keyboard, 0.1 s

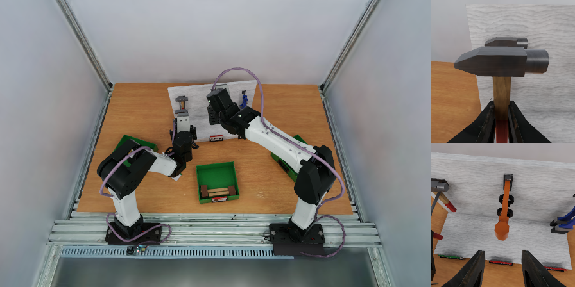R 16 706 565, -17 62 76, 98 1 22, 34. L -131 799 581, -12 10 99, 99 0 12, 12. Camera 951, 1 86 50, 100 -1 0

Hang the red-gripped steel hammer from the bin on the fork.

L> w3 x12
